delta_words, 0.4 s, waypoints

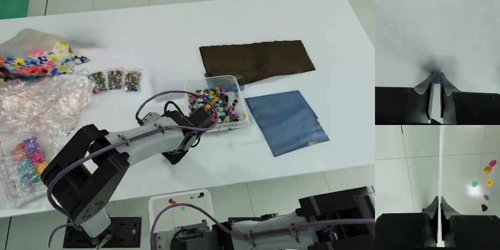R 22 828 20, -47 87 11, -10 -18 98, 2. L -35 779 246, -28 93 23, 65 0 76, 9. Camera 1080, 1 91 41, 100 -2 0

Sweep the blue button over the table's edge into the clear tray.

R up 1 away 3 tipaway 1 cw 1 close 2 L right 41 down 1 near 57 tipnear 3 cw 11 open 1
